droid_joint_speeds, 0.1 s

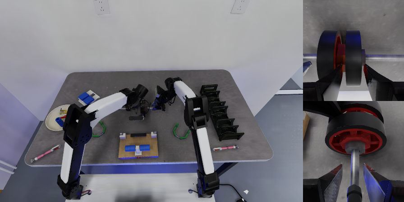R joints 15 141 122 -67 -46 -74, 451 -71 69, -12 70 -70, 99 3 -15, 31. L joints -38 122 102 -47 -18 143, 428 31 99, 47 1 -89, -3 100 0, 35. Camera -126 -53 815, 64 -1 -76, -1 -100 0

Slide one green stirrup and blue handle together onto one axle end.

[-0.13, 0.00, 0.39, -0.55, 0.17, -0.17, 0.63, -0.09, -0.19, 0.12, -0.37, -0.01, -0.10, 0.59]
